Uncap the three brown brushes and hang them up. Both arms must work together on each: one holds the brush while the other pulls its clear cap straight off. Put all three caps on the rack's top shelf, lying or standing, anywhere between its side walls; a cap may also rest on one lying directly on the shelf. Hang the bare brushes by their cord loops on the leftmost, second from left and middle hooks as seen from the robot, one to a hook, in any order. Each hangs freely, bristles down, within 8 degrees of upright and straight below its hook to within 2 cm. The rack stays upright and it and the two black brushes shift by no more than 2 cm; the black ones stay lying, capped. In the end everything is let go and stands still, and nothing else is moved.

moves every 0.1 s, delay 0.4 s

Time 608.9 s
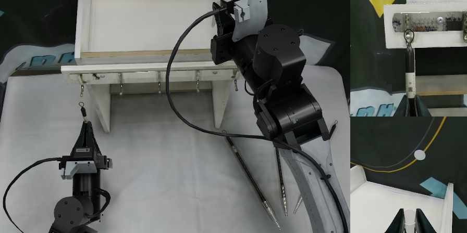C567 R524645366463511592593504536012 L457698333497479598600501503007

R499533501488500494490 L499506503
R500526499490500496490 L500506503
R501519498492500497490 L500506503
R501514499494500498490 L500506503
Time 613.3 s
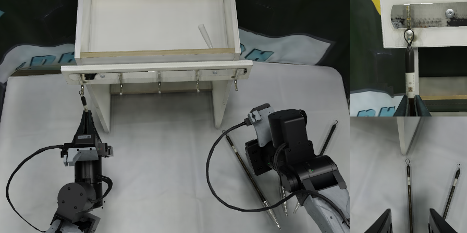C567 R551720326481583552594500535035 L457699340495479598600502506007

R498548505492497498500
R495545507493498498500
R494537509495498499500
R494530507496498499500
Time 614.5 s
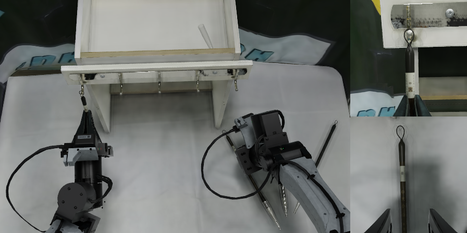C567 R552751331486593535593501537035 L457699340495479598600502506007

R494504504500499500500
R494501503
R494500502
R494499501
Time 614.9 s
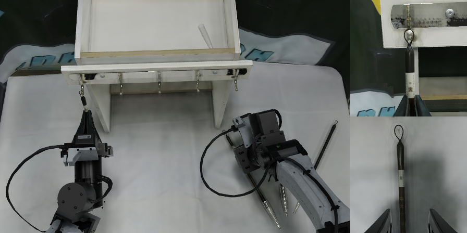C567 R551755332486593534593501537035 L457699340495479598600502506007

R495499501
R495499501
R494499500
R495499500
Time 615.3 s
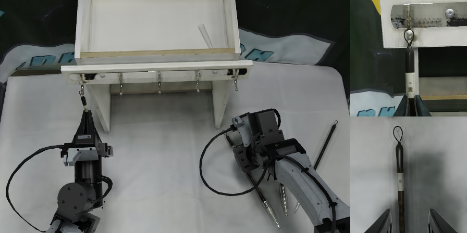C567 R551756333486593533593501537035 L457699340495479598600502506007

R497500499
hold
hold
hold
R498506501 L500502502500499500494
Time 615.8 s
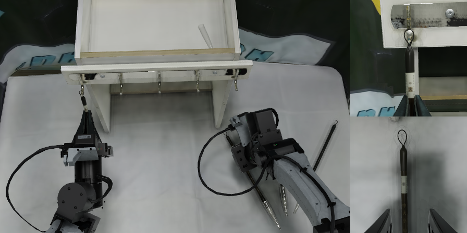C567 R550755333486593534593501538035 L457699340495479598600502506007

R496512503 L500504505
R494516505500500500495 L499505507499498500494
R492517507500500500495 L498504507
R493515507501501500494 L498500504
R494512507 L498500502
R497508505 L498499500500499500508
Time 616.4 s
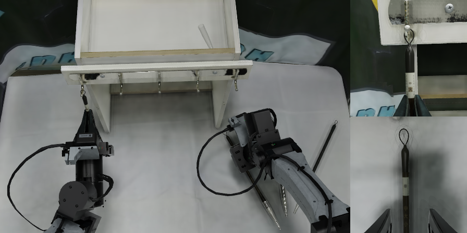C567 R549758333486593533592501538034 L457701341495480598600503506007

R499507504 L498498499
R500505502502501501495 L498498499500499500522
R500505500501501501495 L498498499501499500521
R501505498 L498498499500500500512
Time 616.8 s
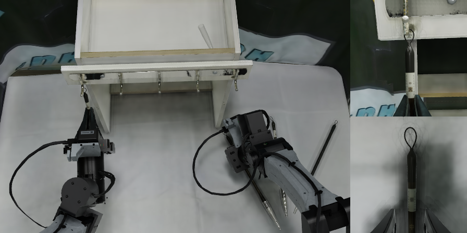C567 R547763334486594532592501539028 L457702342494481598600503507007

R502506496 L499498499
R502506495 L499498499
R503506494
R503506495 L500499489
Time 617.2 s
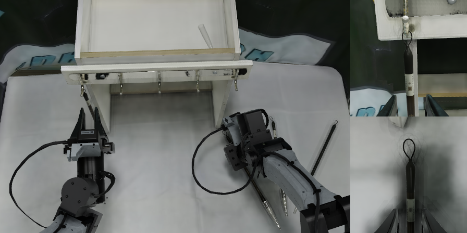C567 R546763336485593534592500539023 L457702342494481598600503507028

R502503496 L501498479
R501501498499500500492 L503500467
R501501498499500499492 L507502461499502500500
R502501498499500499481 L514506467497508501500
